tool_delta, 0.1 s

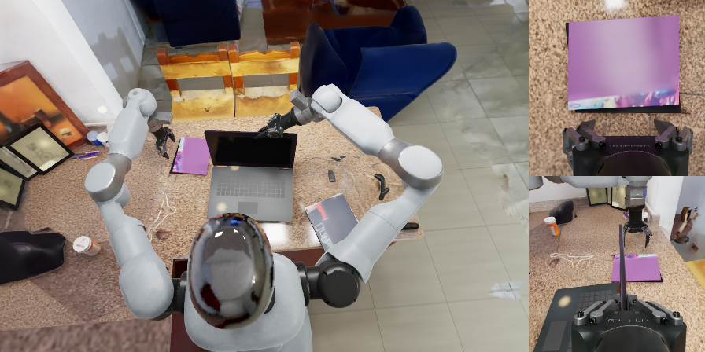R -39 885 636, -79 61 -1, 5 8 100, 10. L -427 1093 711, 9 100 -1, -12 0 -99, 90. Camera 1133, -1 88 47, 100 1 0

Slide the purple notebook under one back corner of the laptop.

R505501497500501500490 L500500500500500500499
